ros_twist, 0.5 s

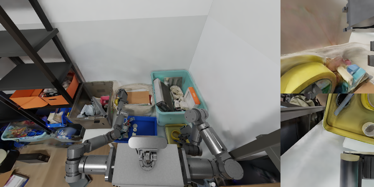R 279 -379 143, -33 -37 -87, -91 38 19, 120, tips -60 -30 151, -101 -167 146, -77 -188 143, -6 -90 63. L 729 323 181, 13 79 -60, 95 8 31, 110, tips -61 55 144, -86 178 129, -66 206 125, -11 105 33. Camera -111 8 1214, 66 5 -75, 3 -100 -3

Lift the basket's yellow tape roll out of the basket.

right_twist: {linear: {x: 0.000, y: 0.000, z: 0.000}, angular: {x: 0.00, y: 0.00, z: 0.00}}
right_gripper: {position: 0.124}
right_thumb: {thumb_x: 0.000, thumb_y: 0.000, thumb_z: 0.000}
right_index: {index_x: 0.000, index_y: 0.000, index_z: 0.000}
right_middle: {middle_x: 0.000, middle_y: 0.000, middle_z: 0.000}
right_ring: {ring_x: 0.000, ring_y: 0.000, ring_z: 0.000}
left_twist: {linear: {x: 0.000, y: 0.009, z: -0.003}, angular: {x: 0.00, y: 0.00, z: 0.00}}
left_gripper: {position: 0.112}
left_thumb: {thumb_x: 0.000, thumb_y: 0.000, thumb_z: 0.000}
left_index: {index_x: 0.000, index_y: 0.000, index_z: 0.000}
left_middle: {middle_x: 0.000, middle_y: 0.000, middle_z: 0.000}
left_ring: {ring_x: 0.000, ring_y: 0.000, ring_z: 0.000}
